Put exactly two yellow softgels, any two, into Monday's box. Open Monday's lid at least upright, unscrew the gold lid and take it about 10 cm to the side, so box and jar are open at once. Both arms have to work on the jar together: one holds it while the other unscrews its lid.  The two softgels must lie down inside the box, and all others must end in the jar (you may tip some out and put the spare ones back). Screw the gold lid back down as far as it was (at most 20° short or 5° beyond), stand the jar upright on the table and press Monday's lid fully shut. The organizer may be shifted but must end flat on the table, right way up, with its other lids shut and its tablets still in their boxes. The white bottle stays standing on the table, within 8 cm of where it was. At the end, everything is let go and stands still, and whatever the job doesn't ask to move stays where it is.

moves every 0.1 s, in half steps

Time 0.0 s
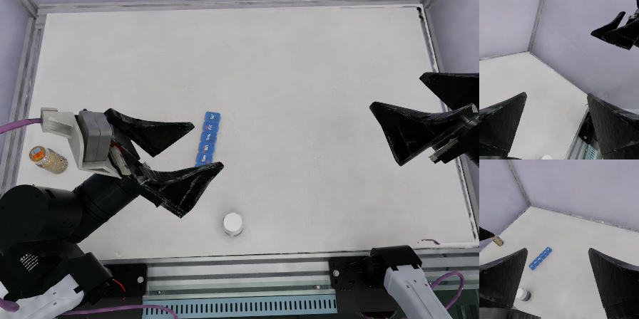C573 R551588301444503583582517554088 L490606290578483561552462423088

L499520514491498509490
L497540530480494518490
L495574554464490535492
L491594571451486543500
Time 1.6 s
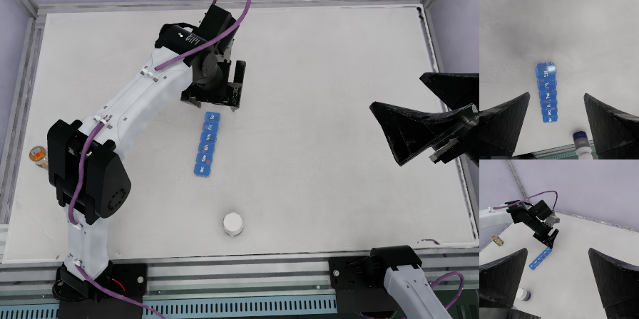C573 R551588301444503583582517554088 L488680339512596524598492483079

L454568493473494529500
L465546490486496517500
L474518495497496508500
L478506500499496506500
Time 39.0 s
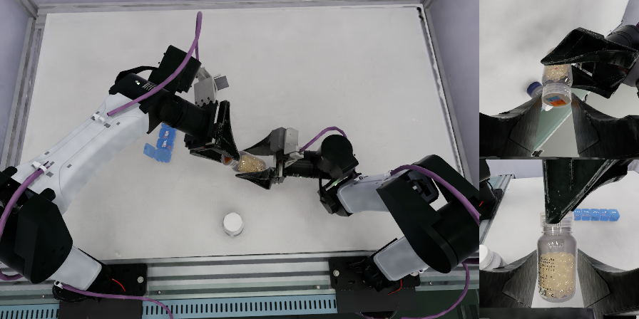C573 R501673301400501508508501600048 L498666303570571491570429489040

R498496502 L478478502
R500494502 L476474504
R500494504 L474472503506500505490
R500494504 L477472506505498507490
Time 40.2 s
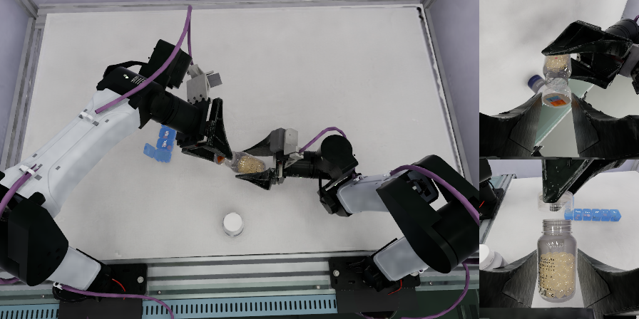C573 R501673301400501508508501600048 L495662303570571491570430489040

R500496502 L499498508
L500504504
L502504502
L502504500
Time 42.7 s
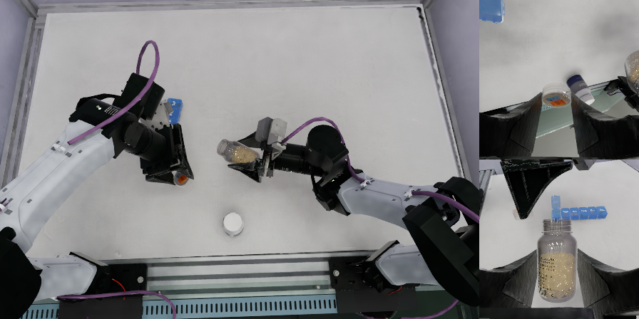C573 R497671306403513521522502598048 L470678294535594501591466522040

R489576531471536447490 L384584452483448565490
R493572531471536447490 L390576455486450563490
R493566529473536447490 L407564463489460551490
R491564529475536447490 L423552468492468541490
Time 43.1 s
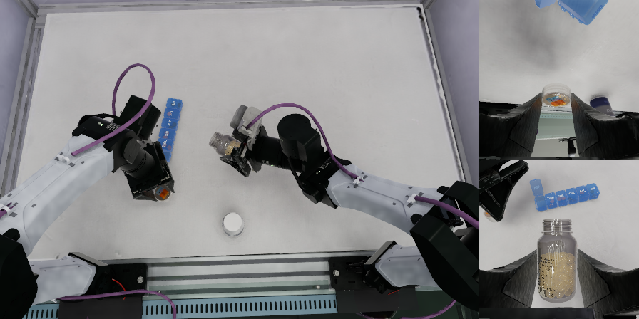C573 R493675312412534534538505592048 L457688288511599498590491542040

R491568529473536445490 L444542478495478530490
R493578527471536445490 L459538486498484522490
R496584524469536445490 L471536489498490516490
R498582522469536447490 L475538489499492512490
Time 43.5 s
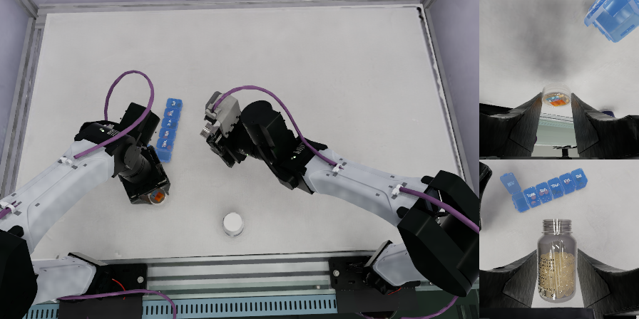C573 R488679318428554543552502585048 L454693287505600500588496548040

R501572514473532453490 L477542486497494512490
R505564509476528459490 L478544484495496512490
R514554497481520470490 L479536486493496511490
R517546492484512478490 L479526486493496511490
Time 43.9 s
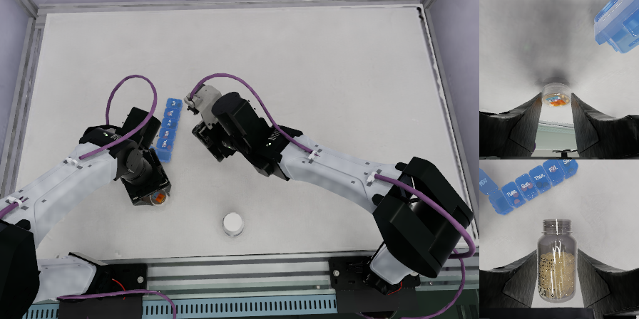C573 R486683322442566547562499579048 L454696288504600500587496548040

R515540487487506485490 L479518486493496509490
R509534489489504489490 L480514482493496509490
R503528490491502491490 L478514482493496511490
R501526492493502493490 L478514480493496511490
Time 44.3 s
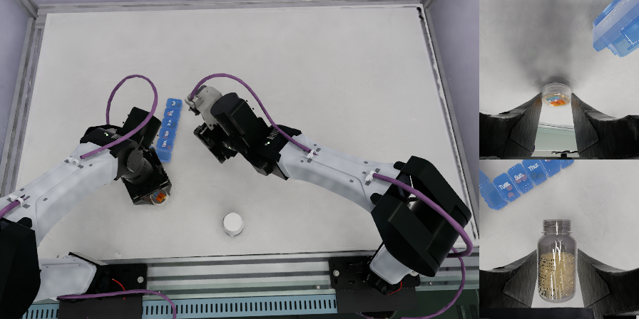C573 R488685321445570546563499577048 L454697288504600501587496549040

R501524492493502493490 L480514480493498509490
R501518492494500495490 L483510484493498507490
R501506494 L489506489495498506490
L491506491
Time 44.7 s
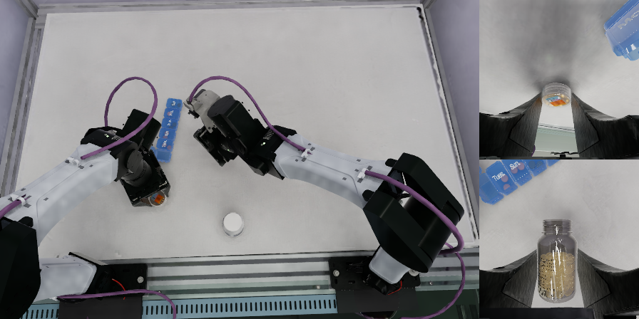C573 R488688320447573544564499577048 L453698287502600500587498550040

R498494502 L491506491
R496494502 L491504491
R496494502 L491504491
R498496500 L491506491
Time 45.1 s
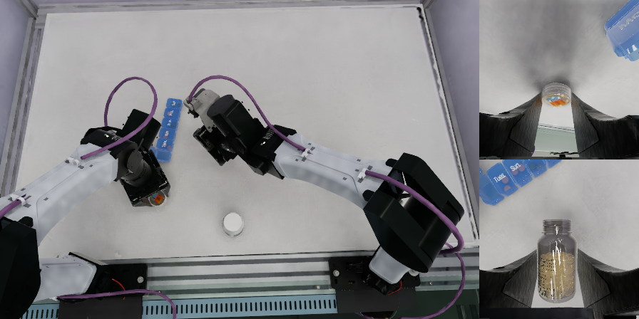C573 R488688320447573544564500577048 L453698287502600500586498550040

L491506491
L491504491
R498502500496500496490 L491502491
R498506502491500489490 L491498491
R496510502488500483490 L491496491498502504525
R500520500482500478490 L491496491498502504525
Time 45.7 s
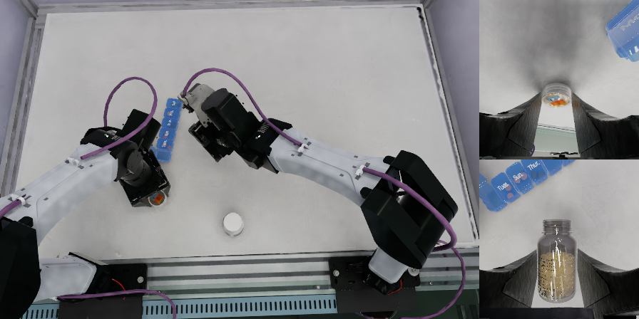C573 R486686322448574543564500577048 L452698287501600499586500551052

R509532493479500474490 L493494491496502504522
R515538489477500472490 L502488498
R517538488477500472490 L504472500
R517536488477500472490 L504456500
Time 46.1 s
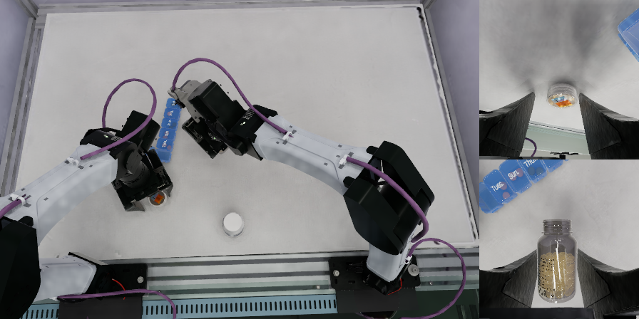C573 R484688323456582537564499577048 L451698285499600497586502551064

R517534488477500472490 L504438500
R517532490477500472490 L509422511504502496500
R520528486480500478490 L512418519511502493500
R522526484486500482490 L514422520511504493500
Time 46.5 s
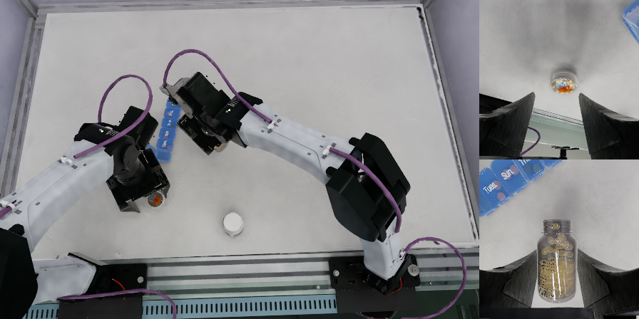C573 R484690324463588531564499577048 L450692284497600495586505551064

R524522482489500487490 L513440515509502493500
R520516486491500491490 L513456513507504495500
R515514489493500493490 L513466515509504493500
R513514491495500493490 L514468518509504493500
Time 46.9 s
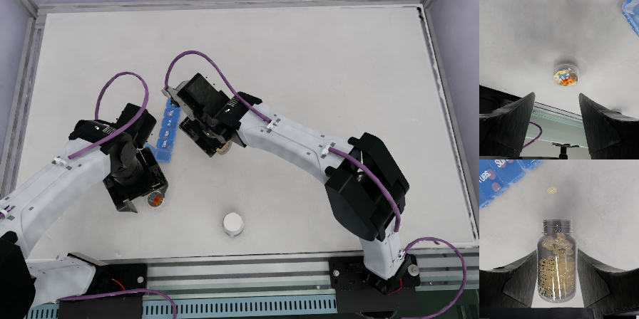C573 R485691322466589529564499577048 L450689283496600493586507551064

R511512493494500495490 L516470522511504491500
R506510497 L516470522511504491500
R504506498 L516472522511504491500
L513480513507502493500
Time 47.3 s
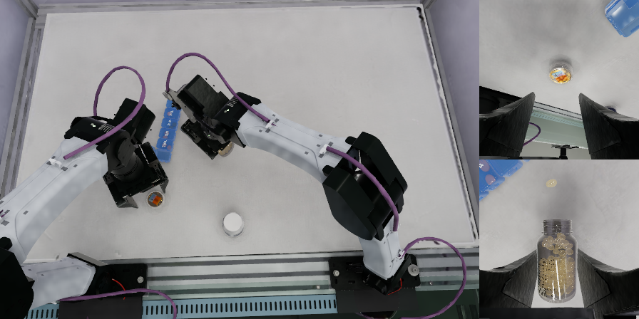C573 R486692321468591527564499577048 L451686286498600498586503550064

L508492503
R498496502 L506500497
R498498502 L504502496
L502502496
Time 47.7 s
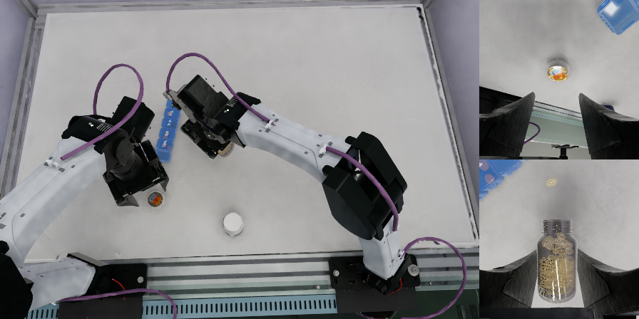C573 R486692321468591527564499577048 L451685286499600499587501550064

hold
hold
hold
hold
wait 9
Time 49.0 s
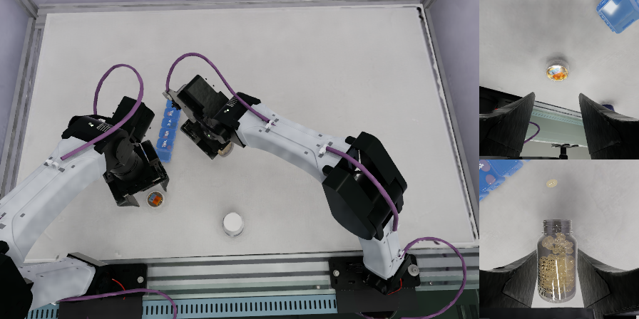C573 R486692321468591527563500577048 L451685286500600498587501550064

R513492489
R526488479
R513494489
R496492504
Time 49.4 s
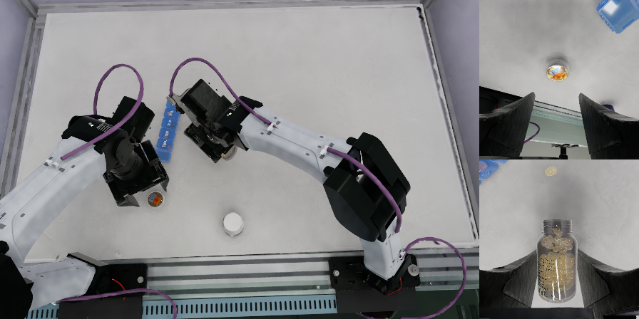C573 R488694320469591526563500577048 L451685286500600498587501550064

R482484514
R485486513
R498500504
R504512496
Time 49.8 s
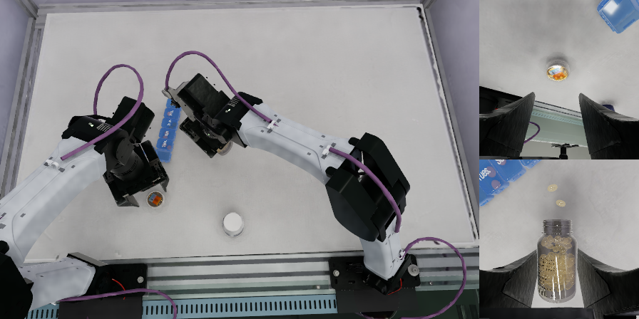C573 R485691322466590529564500577048 L451685286500600498587501550064

R505512494
R505512494
R504510496
R506506497
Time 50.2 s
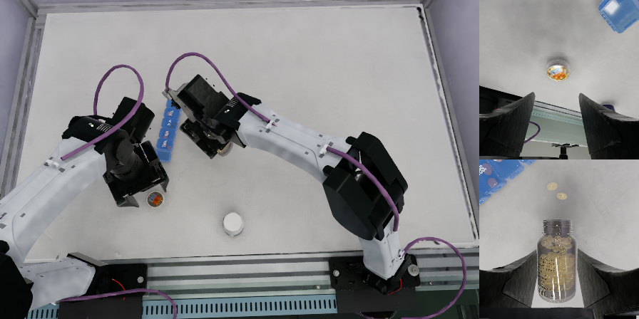C573 R486692322467590528563500577048 L451685286500600498587501550064

R504500498
R502496498
hold
hold
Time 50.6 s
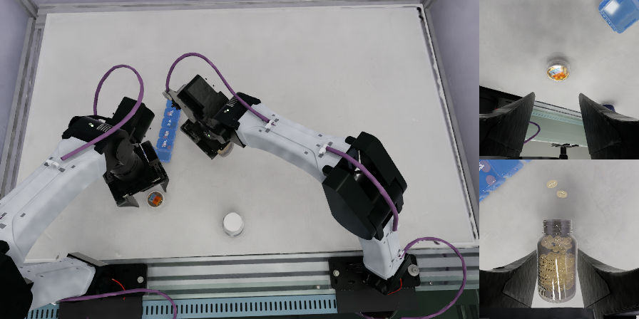C573 R486692321468591527563500577048 L451685286500600498587501550064

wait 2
R500490500504500504490
R500480500507500509490
R500472500511500511490
R502464498515500516490
R500442502522500524490
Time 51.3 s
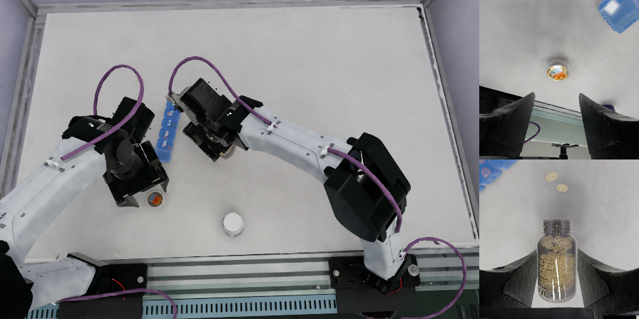C573 R488693320467590527563500577048 L451685286500600498587501550064

R495424506527500533490
R495418506530498539490
R493422505532494543490
R500434496531486549490
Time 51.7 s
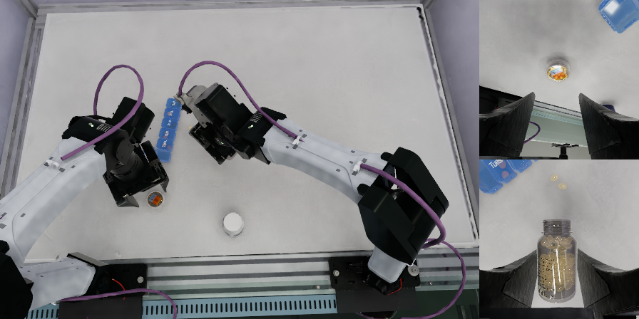C573 R490686318455582535563501578048 L451685286500600498587501550064

R505444488531478553490
R512450485530472557490
R509446487532468562490
R501440486536464566490
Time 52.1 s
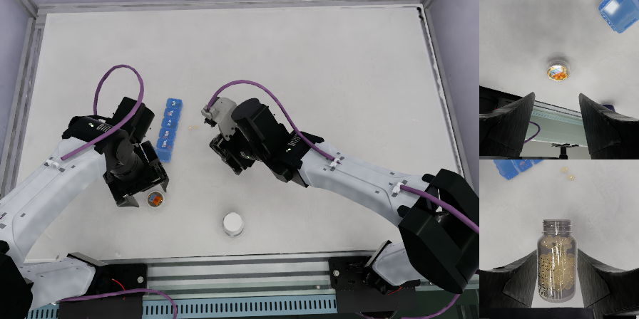C573 R496685313437569535554507584048 L451685286500600498587501550064

R498436482535462568490
R496434478537460568490 L510502521502516500460
R496432476537458570490 L520504540502532500460
R497430474539458570490 L539506576502558500469
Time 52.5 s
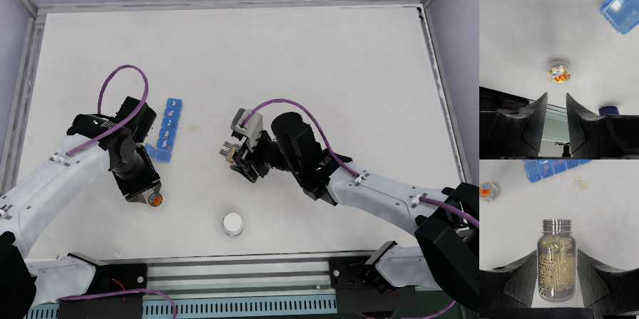C573 R499684308417548530540512591048 L452687287498600494589504545025

R499426470539456570490 L555500612506580497500
R499424466541456568490 L567496635511596495500
R500426464540456566490 L569498638511606493500
R500440464535462556490 L565498633509610495500
